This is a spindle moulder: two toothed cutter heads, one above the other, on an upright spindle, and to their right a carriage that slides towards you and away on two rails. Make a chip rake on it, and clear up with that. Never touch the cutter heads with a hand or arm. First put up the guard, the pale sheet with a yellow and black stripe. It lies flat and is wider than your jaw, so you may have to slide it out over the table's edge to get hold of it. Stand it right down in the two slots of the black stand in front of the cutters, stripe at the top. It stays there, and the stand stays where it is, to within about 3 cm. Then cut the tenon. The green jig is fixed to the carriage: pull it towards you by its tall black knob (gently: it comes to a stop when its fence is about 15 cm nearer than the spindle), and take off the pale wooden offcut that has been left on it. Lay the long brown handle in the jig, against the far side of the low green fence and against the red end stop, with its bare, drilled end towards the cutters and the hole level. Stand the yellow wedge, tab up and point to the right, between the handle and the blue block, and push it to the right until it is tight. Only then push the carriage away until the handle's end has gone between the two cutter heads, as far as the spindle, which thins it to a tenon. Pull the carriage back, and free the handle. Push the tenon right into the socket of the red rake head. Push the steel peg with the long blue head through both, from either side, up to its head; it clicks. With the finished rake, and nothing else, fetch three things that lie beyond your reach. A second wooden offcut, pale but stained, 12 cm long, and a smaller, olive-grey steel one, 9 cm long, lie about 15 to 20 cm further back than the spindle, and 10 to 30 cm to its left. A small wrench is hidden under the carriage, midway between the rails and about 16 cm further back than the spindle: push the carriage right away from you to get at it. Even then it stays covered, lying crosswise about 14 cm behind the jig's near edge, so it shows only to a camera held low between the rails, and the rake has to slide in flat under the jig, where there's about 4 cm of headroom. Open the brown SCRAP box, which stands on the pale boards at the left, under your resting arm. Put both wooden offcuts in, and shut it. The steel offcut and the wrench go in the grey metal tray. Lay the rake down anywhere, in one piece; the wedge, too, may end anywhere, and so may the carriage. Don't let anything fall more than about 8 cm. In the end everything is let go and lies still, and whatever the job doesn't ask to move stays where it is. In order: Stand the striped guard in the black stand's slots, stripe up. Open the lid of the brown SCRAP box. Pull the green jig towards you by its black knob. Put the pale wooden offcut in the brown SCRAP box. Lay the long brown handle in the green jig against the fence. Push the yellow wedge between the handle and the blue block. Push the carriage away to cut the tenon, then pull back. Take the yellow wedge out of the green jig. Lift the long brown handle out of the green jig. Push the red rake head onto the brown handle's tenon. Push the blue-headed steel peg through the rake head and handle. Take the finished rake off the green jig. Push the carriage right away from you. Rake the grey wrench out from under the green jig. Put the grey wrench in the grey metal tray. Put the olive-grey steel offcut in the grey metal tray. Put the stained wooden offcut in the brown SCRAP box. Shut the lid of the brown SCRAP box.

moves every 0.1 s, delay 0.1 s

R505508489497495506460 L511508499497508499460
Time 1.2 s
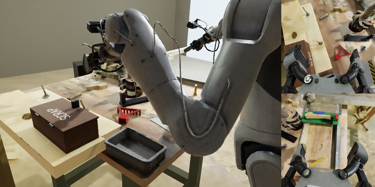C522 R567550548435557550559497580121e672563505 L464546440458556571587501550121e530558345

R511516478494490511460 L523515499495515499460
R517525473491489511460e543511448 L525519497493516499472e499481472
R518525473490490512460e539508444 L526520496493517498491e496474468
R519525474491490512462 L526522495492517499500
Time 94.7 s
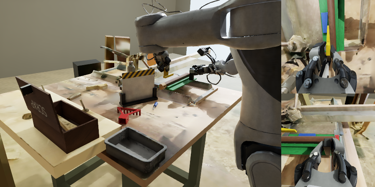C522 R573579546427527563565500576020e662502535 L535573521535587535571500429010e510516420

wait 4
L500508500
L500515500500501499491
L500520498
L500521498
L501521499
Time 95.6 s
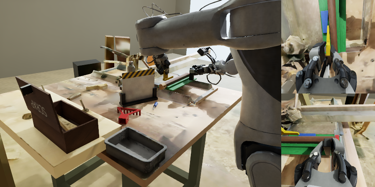C522 R573579546427527563565500576020e662502535 L535578521536586536570500429010e510518420

L501521498
L506513503
L510506508
L509504506
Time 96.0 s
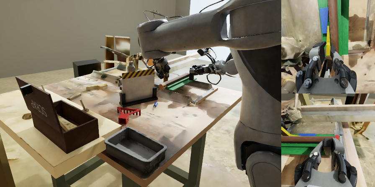C522 R573579546427527563565500576020e662502535 L537583523536586535570500429010e512520422

L506503505
L506502506
L507502505
L506501504
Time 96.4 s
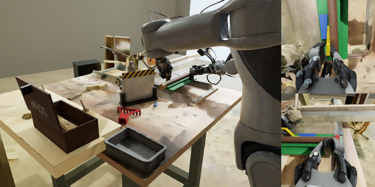C522 R573579546427527563565500576020e662502535 L540583525536586535570500429010e515520425

L505501504
L505501504
L505501503
L507501504
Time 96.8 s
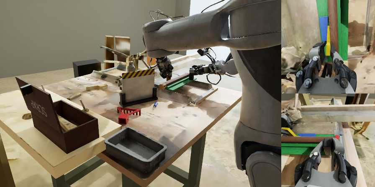C522 R573579546427527563565500576020e662502535 L540583526536587535570500429010e516520426

L509501505
L511501505
L511501504
L509501503
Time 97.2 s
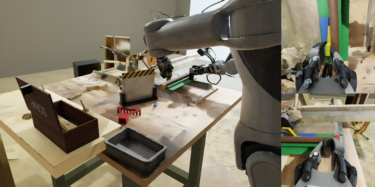C522 R573579546427527563565500576020e662502535 L540583527535587535570500429011e517520427

L509500503
L509500503
L509500503
L509500503
L509500502
L509500502
L509500502
L509500502
L508500502
L508500502
L508500502
L504500501500500499522
L500500500500500500522
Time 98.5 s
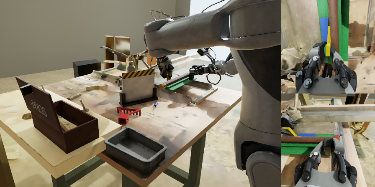C522 R573579546427527563565500576020e662502535 L541583527535587535570500429014e517520427

L499501499500500500517
L497501499
L497489496
L495477494
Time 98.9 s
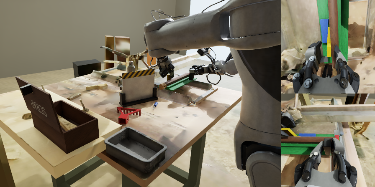C522 R573579546427527563565500576020e662502535 L541582527536587534570499429032e516519427

L493470495
L493470495
R489500510 L496483497
R478500519e480495502 L498495499
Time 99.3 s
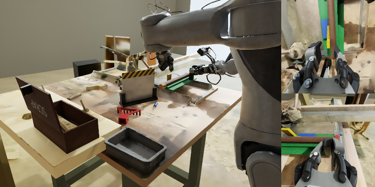C522 R572579547427527563565500576020e660502535 L539571525535587535570500429032e513515425

R477499520
R477499520 L499501499
R475500522 L499502499
R479499519 L499502499
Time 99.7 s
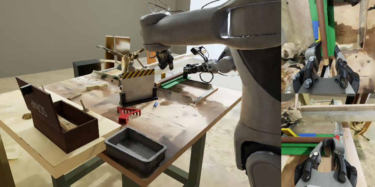C522 R563579555427527562565501576020e654500535 L539571525535587535570500429032e513514424

R481499516 L499501499
R480500518 L499501499
R479500519 L499502499
R482499516 L499502499
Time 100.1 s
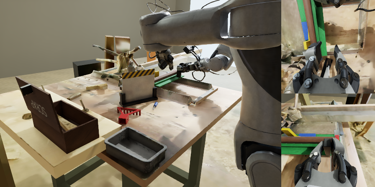C522 R555579562427527562565500576020e648500535 L539571525535587535570500429032e513514424

R485500513 L499501499
R486500513
R486500513 L499502499
R486500513 L499502499
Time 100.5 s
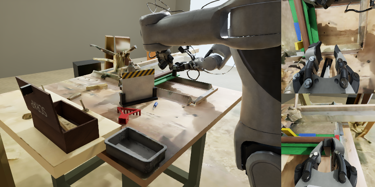C522 R550579566427527562565500576020e644500535 L539571525535587535570500429032e513514424

R486500513
R486500513
R486500513
R486500513
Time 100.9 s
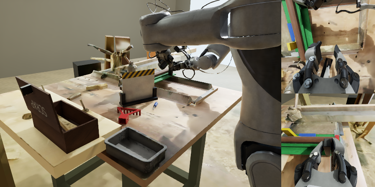C522 R545579571427527562565500576020e640501535 L539571525535587535570500429032e513514424

R487500513
R487500513
R492500508
R497500504e493498498
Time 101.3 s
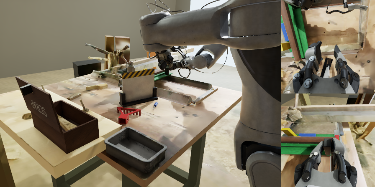C522 R540579575427527562565500576020e637501534 L539572525535587535570500429032e513515424

R499500502e495498499
hold
R511500492
R522500482
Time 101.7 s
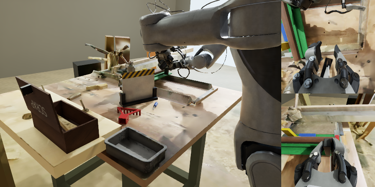C522 R541579574427526563565500576020e637500534 L539572525535587535570500429032e513514424

R521501483 Le500494501
R521501483 Le500494501
R525501480 L499498500
R522501483 L500498501
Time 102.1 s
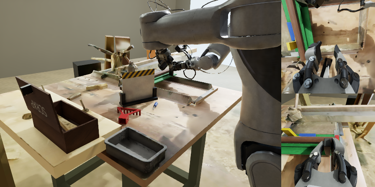C522 R550579566427526563565500576020e643499535 L539572525535587535571500429032e513513424

R521501483 L500498501
R525501479
R522501482 L501498501
R521501483 L501498501
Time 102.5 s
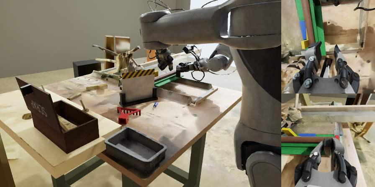C522 R559579559427526563565500576020e649499535 L538572525535587535571500429032e513513424

R522501482 L501498501
R521502483 L501498501
R517501486 L501498501
R515501488
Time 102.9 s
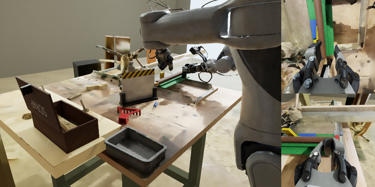C522 R566579553427526563565500576020e654500535 L538572525535587535571500429032e513513424

R514501489
R511501491
R508501494
R507501495
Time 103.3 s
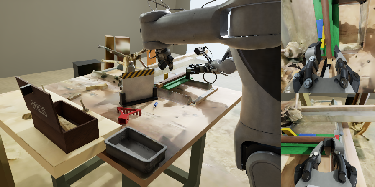C522 R570579549427526563565500576020e657500535 L539572525535587535571500429032e513513424

R506501496
R506501495
R506501495
R506501495
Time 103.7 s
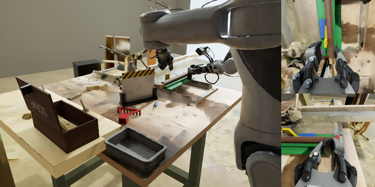C522 R572579548427526563565500576020e658500535 L539572525535587535571500429032e513513424

R506501495
R504501497
R503501499
R501501499
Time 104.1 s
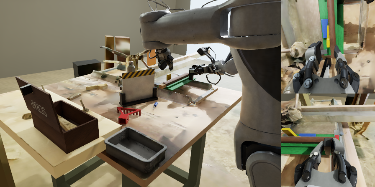C522 R573579546427526563565500576020e659500535 L539572525535587535571500429032e513514425

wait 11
L503515503
L507529506
L506527502
L502521499
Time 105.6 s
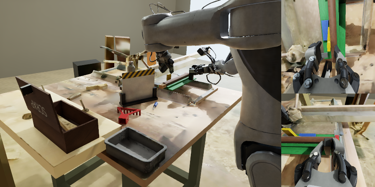C522 R573579546427526563565500576020e659500535 L541579527535587535570500429032e515516426

L499520500
L500515498500500500468
L501507498500500500468
L499502499500500500481
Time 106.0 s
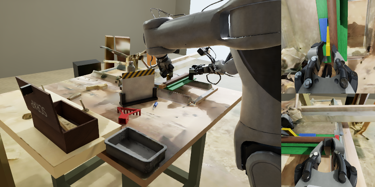C522 R573579546427526563565500576020e659500535 L541583527536586536570500429010e516518426

L499502499499500500491
L499502499499500500491
L499502499500500500491
L494502494
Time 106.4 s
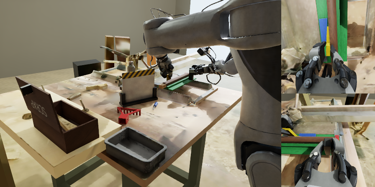C522 R573579546427526563565500576020e659500535 L541583527536586535570500429010e515518426

L490502489
L487501487
L488500487
L492477492
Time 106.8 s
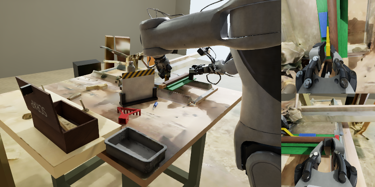C522 R573579546427526563565500576020e659500535 L537583523536586536570500429010e512517423

L495455496
L497464501
L498488501
L499502499
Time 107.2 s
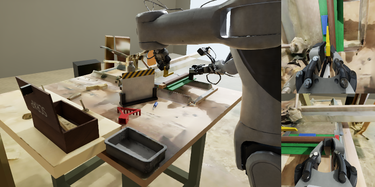C522 R573579546427526563565500576020e659500535 L536571522536586536570500429010e510513421

L499502499
L498502499
L499502499
L499502499
L499502499
L499502499
L499502499
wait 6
R501501500500500500536 L509500488
R501501500500500500536 L518500476
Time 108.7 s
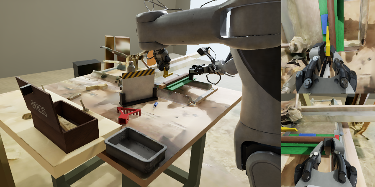C522 R573579547427526563565500576025e659500535 L536572520535586536571500429010e509513419

R501501499500500500529 L522500469
R500501499500500500510 L516500479
R499501499 L512500477
R499500498 L511501470500499500491
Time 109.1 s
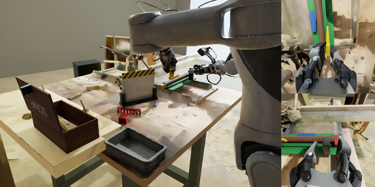C522 R574579547427526563566500575054e660500535 L543572510535586536571500429010e503515410

R499500498 L511502468
R504488494 L502504468500498500491e490511471
R509476489 L492506467500497500491e490512466
R509469487499498500500 L488506467500496499491
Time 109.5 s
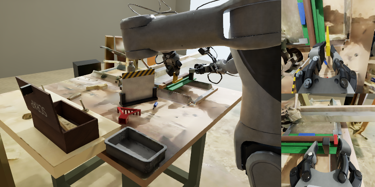C522 R576575545427527563566499575054e662497534 L543573497534587537573500432010e499517399

R503477489499495499490 L487505468500496499491
R497485492499493497490 L485505469500496500491
R495490493499492496493 L483506469500496500491
R495491495500494498500 L490504480
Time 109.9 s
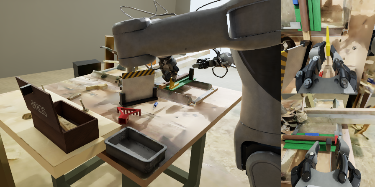C522 R577569542424531557560499580045e666488531 L537576484532587538577500436010e496518384

R494495495500493497500 L489504479500497500491
R491498493499490495500 L488504473501496500491
R490497494499488494500 L483506468500495500491
R493497497500492496500 L490504479e503504475
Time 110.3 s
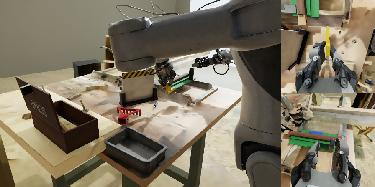C522 R574569539420537547550498587044e664480528 L532578473530587540580500441010e496518372

R494497498501493496500 L489504480500497500491e504504475
R492499495499490495500 L487505474501496499491
R491497496500489494500 L483506468500495500491
R494497498501493496500 L489504479
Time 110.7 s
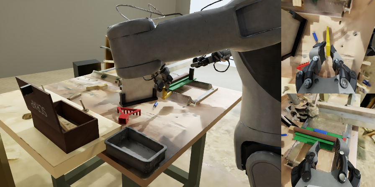C522 R571568538418543537539497592044e660472525 L526580463527587542584500445010e497517360

R492498496500491495500 L490507481500498500491
R490500493498487493500 L487511476500497500491
R492497497500489495500 L488511478500497500491
R491497497501489494500e495489492 L497517490
